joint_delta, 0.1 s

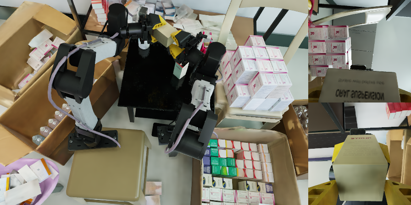R joints -26 56 22 31 -66 91, 290 -153 564, 75 66 -1, -4 3 -100, 50. L joints -23 99 60 32 61 -86, 353 -119 562, 11 -99 -7, 6 -6 100, 45. Camera -245 -14 1202, 41 -7 -91, -9 -100 3

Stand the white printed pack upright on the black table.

R499501500506504494494 L499498495496497498496
